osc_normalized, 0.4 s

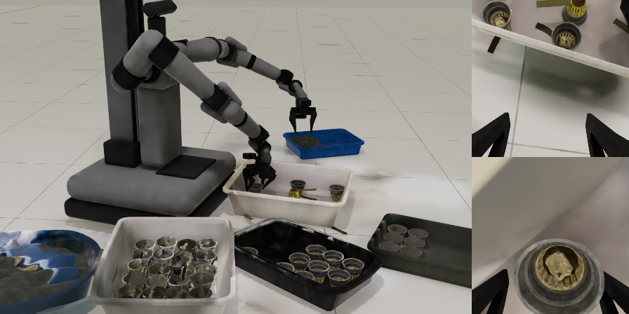R 268 215 52, -28 7 -96, 60 79 -12, 70. L 392 461 225, 20 -54 -82, -93 -36 1, 61. Camera 890 -1644 893, -33 88 -34, 94 35 0

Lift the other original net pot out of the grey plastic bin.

[0.001, 0.024, -0.013, 0.010, -0.004, 0.009, 0.37, 0.000, 0.000, 0.000, 0.000, 0.000, 0.000, -0.39]
